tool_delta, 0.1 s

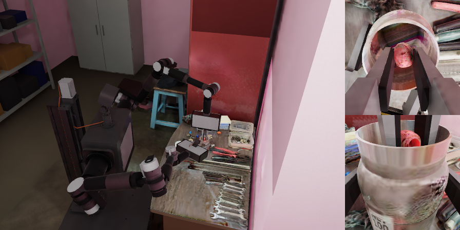R 176 1046 1246, 60 22 77, 79 0 -61, 59. L 181 1012 1247, 0 100 0, 96 0 -28, 13. Base. Camera 1146, 0 56 83, 100 0 0

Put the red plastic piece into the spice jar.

R500500500500500500459 L502500512500501500487 B500500500
